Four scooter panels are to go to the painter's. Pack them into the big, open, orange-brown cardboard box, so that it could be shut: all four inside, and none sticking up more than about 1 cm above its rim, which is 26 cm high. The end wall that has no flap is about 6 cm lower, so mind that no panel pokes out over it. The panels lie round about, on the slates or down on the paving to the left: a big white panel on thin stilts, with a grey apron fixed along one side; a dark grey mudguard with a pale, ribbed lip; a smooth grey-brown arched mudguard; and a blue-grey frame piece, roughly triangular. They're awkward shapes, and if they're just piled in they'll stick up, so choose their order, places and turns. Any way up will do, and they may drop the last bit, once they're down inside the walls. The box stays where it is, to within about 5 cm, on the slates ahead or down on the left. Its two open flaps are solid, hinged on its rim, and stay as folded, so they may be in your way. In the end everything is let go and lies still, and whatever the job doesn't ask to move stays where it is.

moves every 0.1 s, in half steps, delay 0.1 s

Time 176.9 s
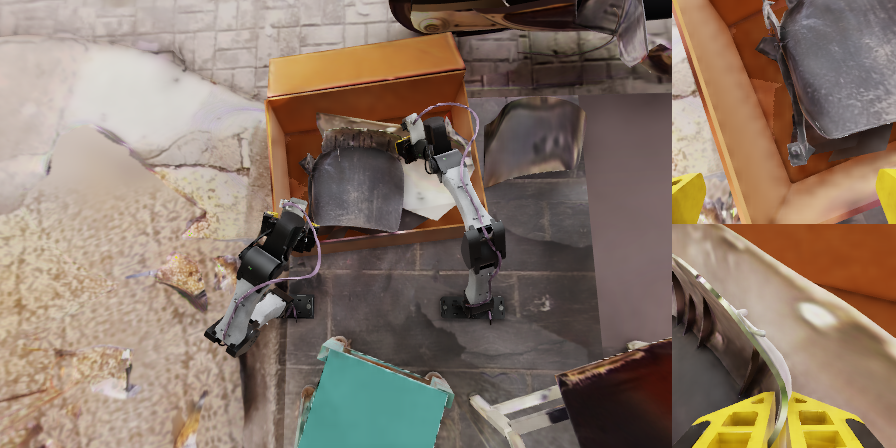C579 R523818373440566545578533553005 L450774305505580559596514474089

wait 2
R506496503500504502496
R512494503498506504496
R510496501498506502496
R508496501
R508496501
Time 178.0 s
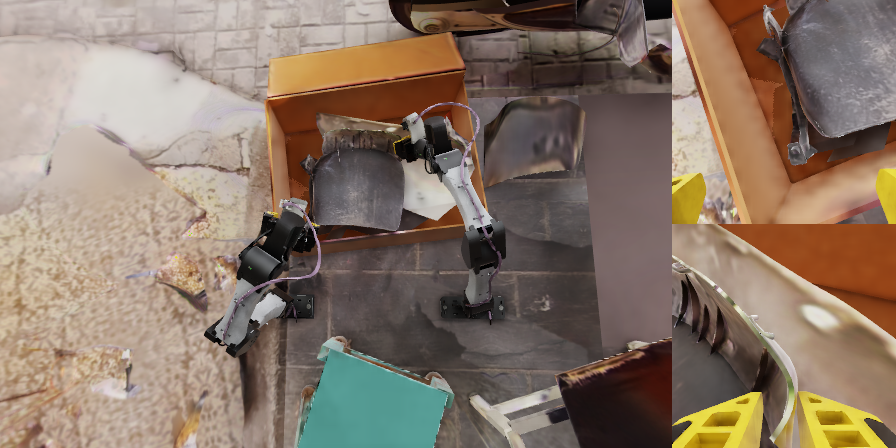C579 R522817373438565544577538552042 L450774305505580559596514474089

R512502503503504492510
R512504501503504492505
R512504501503502492500
R512504501503502492500
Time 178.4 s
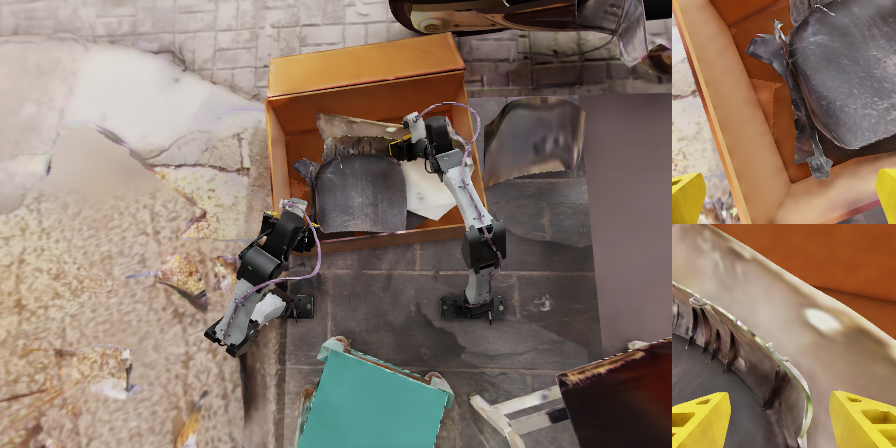C579 R522817374438564545577538552052 L450774305505580559596514474089

R510506501503502494500
R519496490
R527486479
R540470466
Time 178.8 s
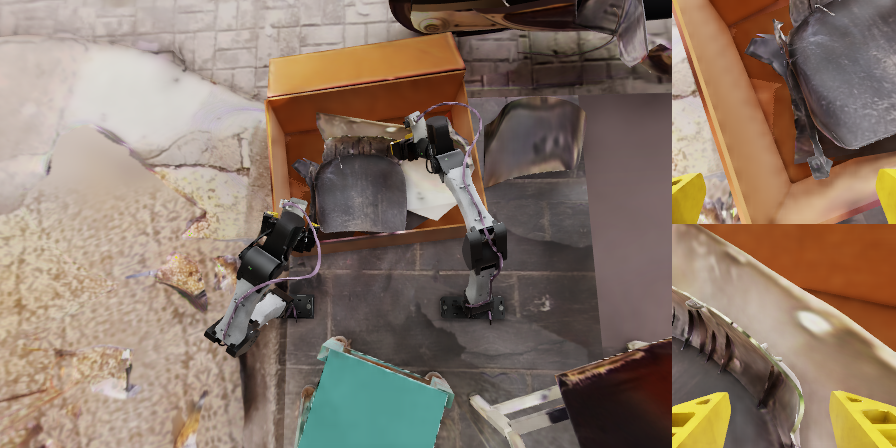C579 R525815373440564548578535551052 L450774305505580559596514474089

R547462459
R541442459494496497500
R531428459492494499500
R523412460488494501500
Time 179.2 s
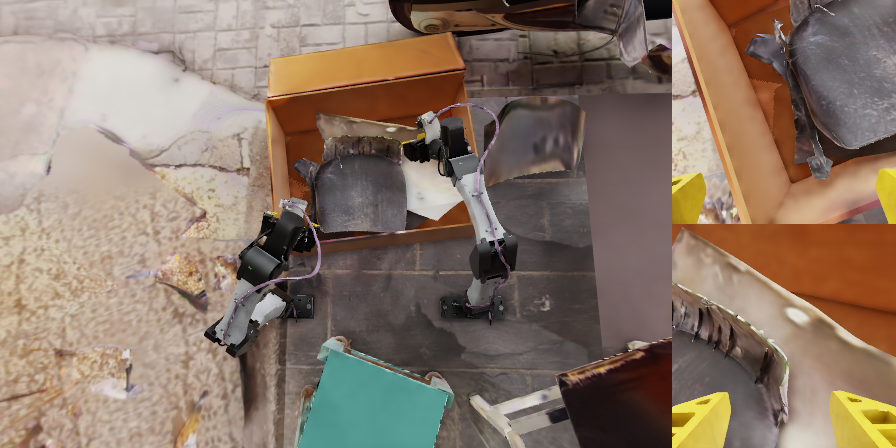C579 R533804370442564551580533550052 L450774305505580559596514474089

R521396456485494504500
R533422439479496506500
R545460427473498507500
R552500416465498508500
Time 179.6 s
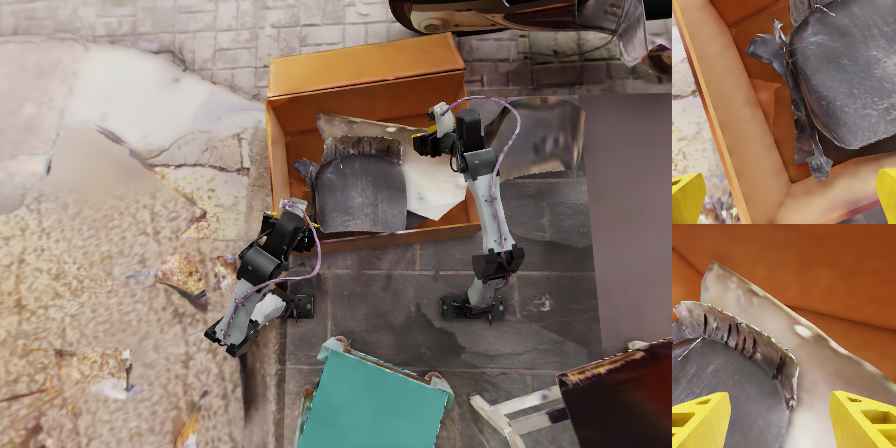C579 R539785365442563552580534549052 L450774305505580559596514474089

R534514434469496506500
R528514431471496511500
R527512425472496513500
R532510419472496515500
